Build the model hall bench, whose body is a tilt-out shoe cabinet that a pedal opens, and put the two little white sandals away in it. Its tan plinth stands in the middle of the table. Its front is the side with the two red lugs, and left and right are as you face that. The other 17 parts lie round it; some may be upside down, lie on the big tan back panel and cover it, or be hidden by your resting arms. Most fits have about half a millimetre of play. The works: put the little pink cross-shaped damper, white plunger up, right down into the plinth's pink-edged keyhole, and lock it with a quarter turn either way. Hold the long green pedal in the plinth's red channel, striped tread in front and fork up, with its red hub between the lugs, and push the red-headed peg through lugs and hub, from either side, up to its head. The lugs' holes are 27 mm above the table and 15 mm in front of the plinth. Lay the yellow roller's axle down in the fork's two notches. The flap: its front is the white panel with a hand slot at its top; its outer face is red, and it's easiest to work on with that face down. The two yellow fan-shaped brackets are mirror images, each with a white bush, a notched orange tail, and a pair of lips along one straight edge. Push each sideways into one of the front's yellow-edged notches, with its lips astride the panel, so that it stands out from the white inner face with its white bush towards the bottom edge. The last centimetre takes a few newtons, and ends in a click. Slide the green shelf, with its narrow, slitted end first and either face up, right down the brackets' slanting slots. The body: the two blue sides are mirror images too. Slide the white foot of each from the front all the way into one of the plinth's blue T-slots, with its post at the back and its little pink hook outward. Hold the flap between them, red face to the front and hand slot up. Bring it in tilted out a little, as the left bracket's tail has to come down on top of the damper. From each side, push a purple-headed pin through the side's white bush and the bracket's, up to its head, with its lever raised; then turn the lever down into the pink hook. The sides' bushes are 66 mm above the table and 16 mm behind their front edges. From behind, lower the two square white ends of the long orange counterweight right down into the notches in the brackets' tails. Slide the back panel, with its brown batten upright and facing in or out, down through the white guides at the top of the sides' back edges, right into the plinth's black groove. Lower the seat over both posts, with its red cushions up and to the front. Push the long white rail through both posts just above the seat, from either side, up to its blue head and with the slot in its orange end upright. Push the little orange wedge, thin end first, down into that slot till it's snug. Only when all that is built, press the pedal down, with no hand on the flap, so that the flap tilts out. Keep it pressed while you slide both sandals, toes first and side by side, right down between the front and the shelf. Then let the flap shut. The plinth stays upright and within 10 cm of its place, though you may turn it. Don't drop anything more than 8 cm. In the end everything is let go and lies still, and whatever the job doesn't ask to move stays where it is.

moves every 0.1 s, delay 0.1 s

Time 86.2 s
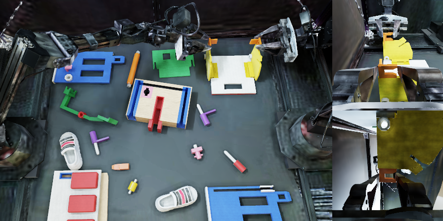C567 R574681387400501499501501400029 L535681387597525502498499600029

R500497501 L500505499
R501496500 L500505500
R501497499 L500506499
R500497499 L500505499
R500497499 L500505500
R501497499 L501504499
R500497499 L500504500
R500497500 L500504500
R501496500 L500505500
R500497499 L500504500
R501496500 L500505500
R500496500 L500505500
R501497500 L501504499
R501497500 L500505500
R501497499 L500505500
R500497499 L500504500
R501497500 L501504499
R500497499 L500505499
R500497499 L500506499
R501497500 L500505499
R500497499 L501504499
R500497499 L500505500
R501497500 L500505499
R500497500 L501505500
R501497500 L500504500
R500497499 L501503499
R500497499 L499512498
R501497499 L499515498499500502490
R500497499 L498518497
R500497499 L498519496499500503490
